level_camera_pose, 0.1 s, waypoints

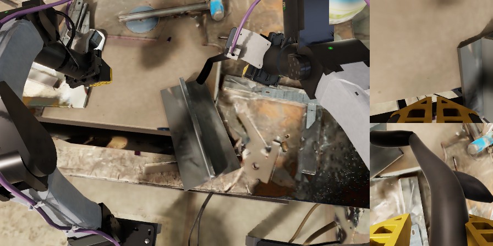R 120 504 335, -32 77 55, 37 -43 82, 36. L -231 566 335, 44 89 13, 90 -44 3, 0. Camera 688, -6 94 35, 100 6 0
R530626334468577555537457582036 L442642334544589513590456503000

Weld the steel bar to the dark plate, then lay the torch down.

R527625342452568556546465582001 L441641335543589516590456502000
